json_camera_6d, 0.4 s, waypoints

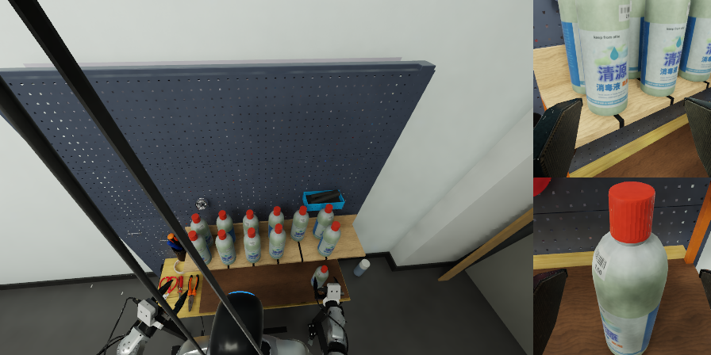R 260 455 917, 0 -52 85, 100 2 2, 81. L -287 358 664, 47 -63 62, 88 34 -33, 62. Camera 1145, 1 -70 -72
{"right": {"position": [0.260, 0.455, 0.917], "rotation": [0.023, -0.852, -0.522, 1.000, 0.018, 0.015], "gripper": 0.081}, "left": {"position": [-0.287, 0.358, 0.664], "rotation": [0.000, -0.698, -0.716, 0.882, 0.338, -0.329], "gripper": 0.062}}

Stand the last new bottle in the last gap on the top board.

{"right": {"position": [0.227, 0.477, 0.929], "rotation": [0.040, -0.734, -0.678, 0.847, 0.385, -0.367], "gripper": 0.082}, "left": {"position": [-0.287, 0.358, 0.664], "rotation": [0.000, -0.698, -0.716, 0.882, 0.338, -0.329], "gripper": 0.062}}
